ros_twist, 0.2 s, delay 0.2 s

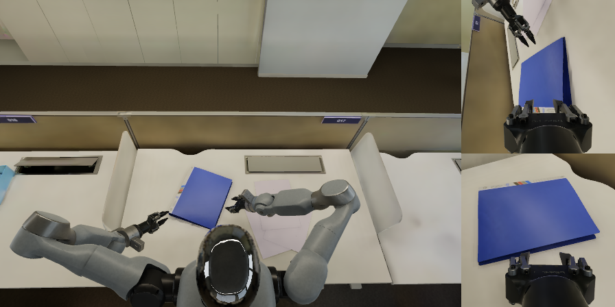R 472 -25 161, 36 53 -76, 83 -56 0, 61. L 370 284 251, 62 -57 -54, -52 22 -83, 40. Camera -123 13 1502, 57 -3 -82, -2 -100 3

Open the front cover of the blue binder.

right_twist: {linear: {x: 0.000, y: 0.000, z: 0.000}, angular: {x: 0.00, y: 0.00, z: 0.00}}
right_gripper: {position: 0.060}
left_twist: {linear: {x: -0.007, y: -0.046, z: -0.047}, angular: {x: 0.15, y: -0.10, z: 0.01}}
left_gripper: {position: 0.036}
